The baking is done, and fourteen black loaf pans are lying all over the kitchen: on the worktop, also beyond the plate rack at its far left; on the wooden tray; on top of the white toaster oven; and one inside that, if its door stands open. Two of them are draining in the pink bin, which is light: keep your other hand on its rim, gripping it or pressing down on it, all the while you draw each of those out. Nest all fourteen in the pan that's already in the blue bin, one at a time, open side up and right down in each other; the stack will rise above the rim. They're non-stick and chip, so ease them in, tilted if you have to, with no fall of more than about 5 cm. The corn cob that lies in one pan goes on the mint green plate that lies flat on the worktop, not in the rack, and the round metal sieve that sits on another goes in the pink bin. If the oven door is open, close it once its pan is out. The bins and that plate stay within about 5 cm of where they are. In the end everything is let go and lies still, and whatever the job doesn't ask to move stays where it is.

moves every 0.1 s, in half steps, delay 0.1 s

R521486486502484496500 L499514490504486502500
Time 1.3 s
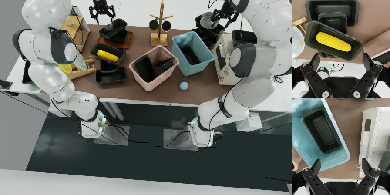C565 R616654446498600491600501495088e605598334 L433654450502598481600499505088e403599348

R541470470501468494500 L498526480510470501500
R562462456503452490492 L497538468514458503495
R573458443505446487492 L495544454516452502495
R576466436507444487488 L494544442519450504493
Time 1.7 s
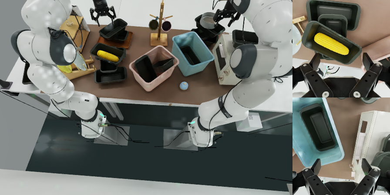C565 R622650443504600492599497513079e605597331 L433658450503599485598500521082e402598344

R574478430507444489500 L494544438519448504500
R572490435509444489492 L494544436519448506495
R572498437511442489500 L492546438519448506500
R570502439511442489493 L488548443519448508495
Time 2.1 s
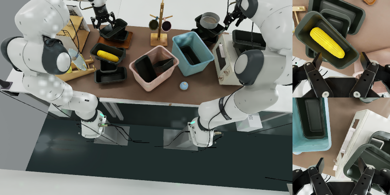C565 R632647436509599496593493536073e606595322 L433663445503600492591500542079e401596334

R570502437513442491500 L485548445519448510500
R570500437513442491492 L481548448517448514495
R570500437515440490500 L477546450518448516500
R568500437515440490492 L477546452518448516495
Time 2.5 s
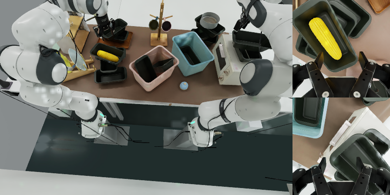C565 R642646429513599504579488560066e607595310 L434670439501600499577500564074e401596324

R566502437515442492500 L475544454518448516500
R564502437515442492492 L473548454516450519495
R564502439516442494500 L471550455516450519500
R559504446516444494492 L472558463514456517500
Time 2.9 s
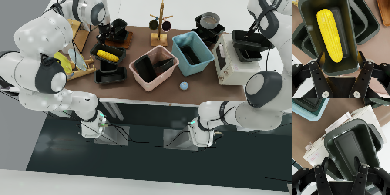C565 R653646421513598513558482579057e609596298 L434678433493600503558502582069e402596317

R550504453514450495500 L471558471512464515500
R538506462514456495500 L470554477511472513500
R520506476510470497500 L472536485509480511500
R515512486510474497500 L477518490509488507500
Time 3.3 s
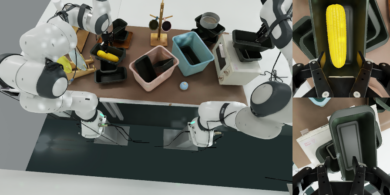C565 R662646414510597521539477589051e610598289 L432686429487599503542503591068e403597314

R511516491508478497500 L479502494509494507500
R514518495508478497500 L482496498509496505500
R513518493508480497500 L482494498509496505500
R511514493508482497500 L481496496509496505500
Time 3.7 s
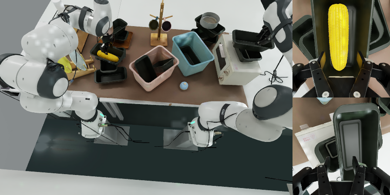C565 R664648413508597523531475592051e612599286 L432688429486599503540502592068e404597314

R509512491508484497500 L485496495507498505500
R509512491508484497500 L489498495
R507510493508484497500 L494498497
R505508493508488497500
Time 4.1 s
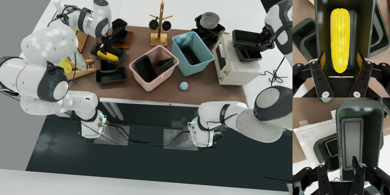C565 R666650412507597525526474593051e613600285 L430688428484598506539501592068e404597311

R502504496506490497500
R498500496506492497500 L502502504
R498500498506492497500 L502502504
R498500498506494497500 L502502504
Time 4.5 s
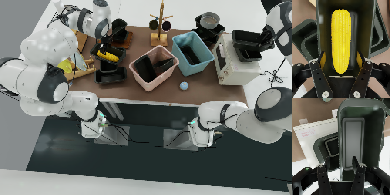C565 R667651412506596526524474593051e614600284 L429687428483598507539500592068e404598310

R500500498506494497500 L502502504
R498500496504496498500 L502502504
R498500496 L502502504
L502502504
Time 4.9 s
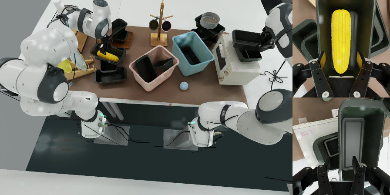C565 R666651412506596527522472593051e614601283 L429687428483598507539500592068e404598310

L502502504
L502502504
L502502504
L502502504
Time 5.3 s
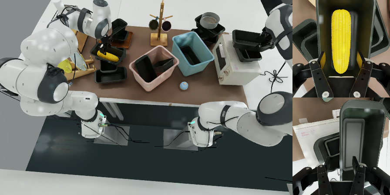C565 R666651411506596528521471593051e615601281 L429688428483598507539500592068e404598310

L502502504
L502500504
L502498502
L502496502
L502496502
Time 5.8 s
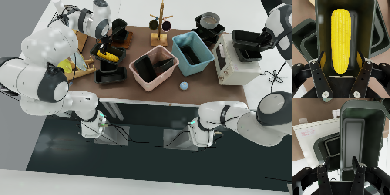C565 R666651411506596528521471593051e615601281 L429688428483598506539500592068e404597311

hold
hold
hold
hold
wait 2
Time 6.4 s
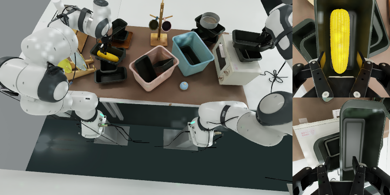C565 R666651411506596528521471593051e615601282 L430688428483598507539500592068e404597311

R502496502
R502496502
R502496502
R502496500
hold
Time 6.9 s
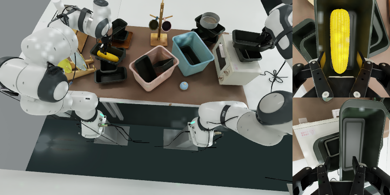C565 R666651412507596528521471593051e615601282 L430688428483598507539500592068e404597311

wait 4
R500518502 L496520502
R501536506 L492542505
R503552510 L490560505
R503564514 L489574507
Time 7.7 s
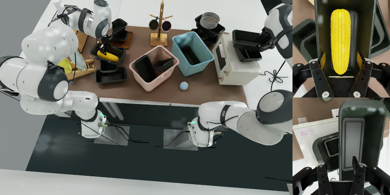C565 R667652412507596527521472594051e615601283 L429690428483598505539502592068e404597313

R503566512 L487576507
R501564510 L485574508
R501546506504500502485 L486554505504498498493
R498530500504500502485 L488534505506498497493
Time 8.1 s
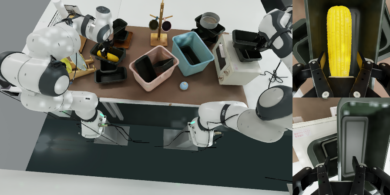C565 R668660415507596527522473594051e615600285 L428699429483598504540503592067e404597317

R498518498504500502485 L490518503506498499494
R496512496 L490510503506498499500
R496510496504498500464 L490508503506498499460
R496512496502498500464 L492508503506498499460
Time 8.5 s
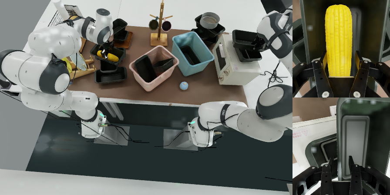C565 R668662415507596527522472594034e615600286 L428702429484599504540503592059e404596318

R494512497502498502466 L492508501506498499460
R494510497502498502483 L492508499504498500460
R495508494502500502492 L493508495502498500460
R493508495502498502492 L493508495502500500460
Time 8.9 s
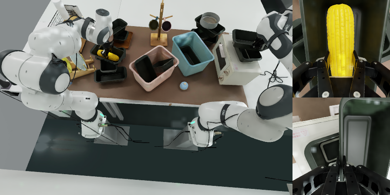C565 R668662416507596527522472593009e615600286 L428702430484599506539501592048e405596318

R491482495502500502492 L493482493
R489456495 L493456493
R476434498498504502492 L493428493
R462412504496508502492 L493402493
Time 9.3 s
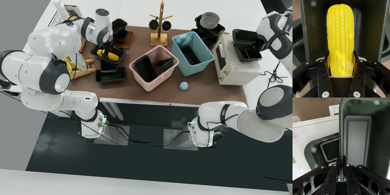C565 R668662415507596528522471593009e615600285 L428701431484599506539501592048e404596317

R439410514494516503492 L491384493
R422420524492522503492 L491380491
R408438529490526505492 L480386496498506500490
R405454534488528505492 L468396499498508498490
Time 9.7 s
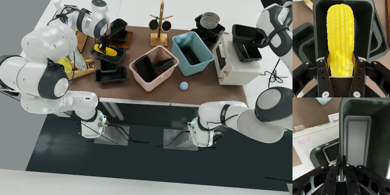C565 R659653416509596525530474592009e613599286 L426686431483598508538499593048e404597313

R405464537487530507492 L446412507496510498490
R408468541487530507492 L431426511496512498490
R406470545487530509492 L421438514496514500490
R402470548487530511492 L419444514496514500490
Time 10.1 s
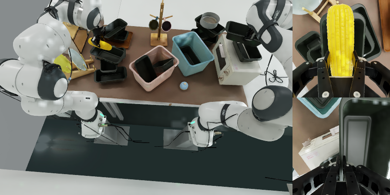C565 R648651419511597519542478588009e611598289 L418676434484598508541499591048e403597311

R396470546487530513492 L419448514496514500490
R394470547487530513492 L421448516496514500490
R392472547487530513492 L421448518496514500490
R392474547487530515492 L422450520496516500490
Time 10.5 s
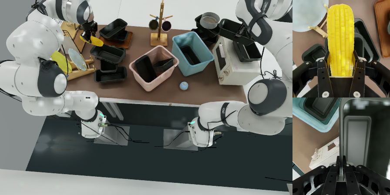C565 R633649424511599512557483580009e609596297 L403670438484598510546499589048e402597312

R390478545487530515492 L422452522496516500490
R390482545489530515492 L420454524494516499490
R390492543489530515492 L420456526494514499490
R390502543489528515492 L421458530494514499490
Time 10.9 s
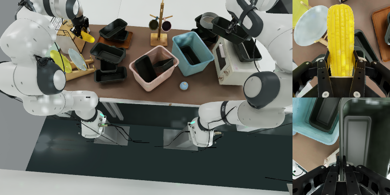C565 R620649429509599508569488571009e607595304 L390664441485598511551498586048e400597313

R389512541488528517492 L419462532494514501490
R391518539488526517492 L419466534492516501490
R393522539488526517492 L417472534492516501490
R393524537490526517492 L417476534492516499490
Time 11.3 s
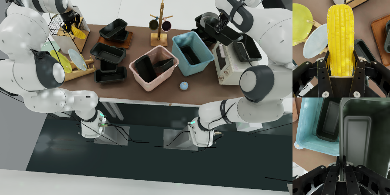C565 R609653433506600504578493562009e605595310 L379661445485598512555498584048e399596317

R391524537490526517492 L415482535494516499490
R391524537492526517492 L415486535494516499490
R389524539492526517492 L415488537496516498490
R389524541494526519492 L416488540496516498490
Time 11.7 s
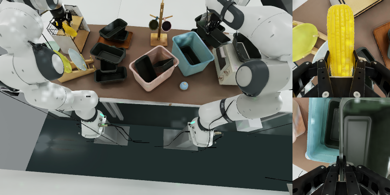C565 R597659436502600499586498551009e604595317 L365659449485598511560500580048e397596323

R390526543494526519492 L416488544498516498490
R390526545494526519492 L416488546498516498490
R413514537495518515492 L416490548498516498490
R436502528497512512492 L416490548500516496490
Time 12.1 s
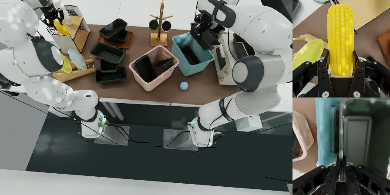C565 R586665440497600497592503540009e602595322 L351659452485598511564501577047e395596329

R456490520497506512492 L419490550500516496490
R465484515499504512492 L421490550501516494490
R467482513499502512492 L421490552501516494490
R467482513499502510492 L421490552501516494490
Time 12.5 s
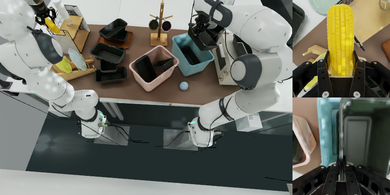C565 R582667441496600497593505537009e601596325 L335659457484598511569503572047e391597339

R475486513499500508492 L421490554501516494490
R483492508 L421490554501518494490
R490500503 L421490554501518494490
R496502498 L419490554501516494490
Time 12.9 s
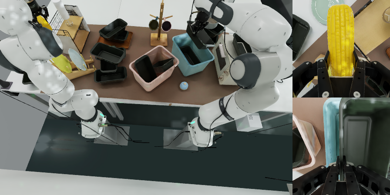C565 R579665443492600498593508537009e601596326 L323659461485598512573503568047e388599346

R500502496 L419490552499516494490
R502500496 L421490552499516494490
R502498496 L423492552499518492490
R502498496 L423492552499518492490
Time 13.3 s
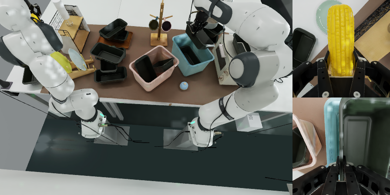C565 R579665443492600497593509537009e601596327 L307660466486598513577503564047e383603358

R502498496 L423500552499518494490
R504498496 L425510552499518494490
R504498496 L439532550499516494490
R504498496 L452550545499514494490
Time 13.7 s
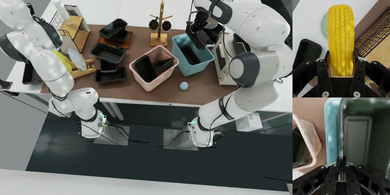C565 R579665443492600497593509537009e601596327 L295661470487598513580503560047e377609366

R502498496 L470568539501512494490
R502498496 L483574534503512494490
R502498496 L489576531505512493490
R502498496 L495580527505510493490
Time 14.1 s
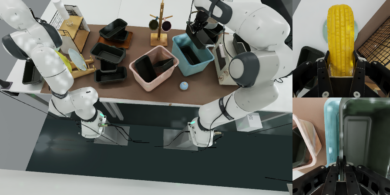C565 R579665443492600497593509537009e601596327 L288673473487598512582504557047e372614372

L496584522505510493490
L498586522505510493490
L500586520505510493490
L500586522505508493490
